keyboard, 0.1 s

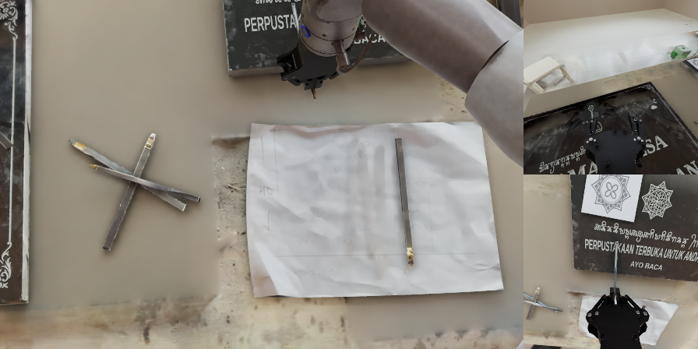R 70 713 301, -1 100 0, 98 1 20, 4. L -533 619 294, 16 57 81, 98 2 -21, 70. Camera 757, 1 97 25, 100 -1 0

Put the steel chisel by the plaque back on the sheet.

R> d1 r1 s14 e1 x4
